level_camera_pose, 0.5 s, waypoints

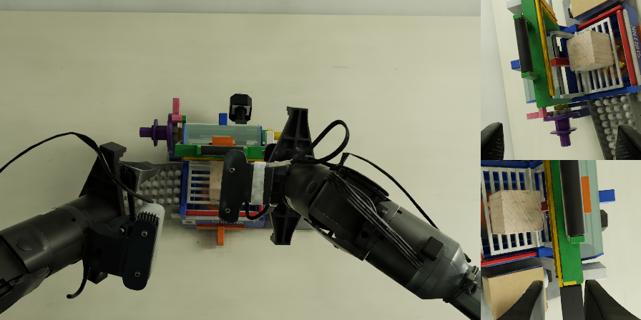R 61 594 264, -22 80 55, 10 -54 83, 26. L -97 566 207, 46 67 58, -18 71 -68, 69. Camera 849, 3 91 42, 100 -4 0
R515648316478580555510446583026 L476642302546567558482571432069

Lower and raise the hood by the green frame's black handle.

R505646317475574562501436577025 L470640300549562561516563424079
